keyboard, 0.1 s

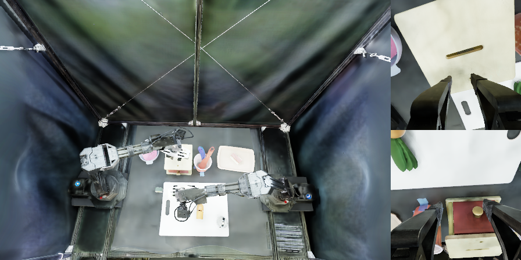R -30 1126 206, 0 97 26, -100 0 2, 50. L -82 1092 361, 1 100 1, 96 -1 -27, 25. Camera 1236, 2 90 44, 100 -2 0

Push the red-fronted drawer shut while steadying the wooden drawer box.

L> a5 r5 s2 z24
